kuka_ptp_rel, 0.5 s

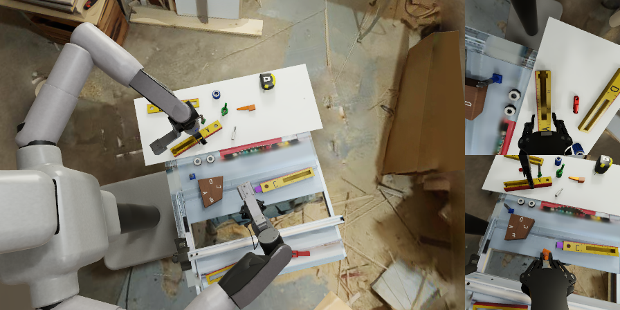R joints 94 26 -112 -57 49 8 68, 521 -65 97, -9 49 -87, 99 17 0, 14. L joints 86 125 -68 -103 15 -20 -68, 399 228 25, 9 3 -100, -33 94 0, 47. Camera 460 -84 1135, 4 18 -98, 97 -23 0

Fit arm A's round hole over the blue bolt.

R: GRIP(0.0)
L: PTP_REL {A1 2.65, A2 -0.02, A3 -1.86, A4 0.67, A5 1.54, A6 -0.11, A7 0.09}
L: GRIP(47.2)
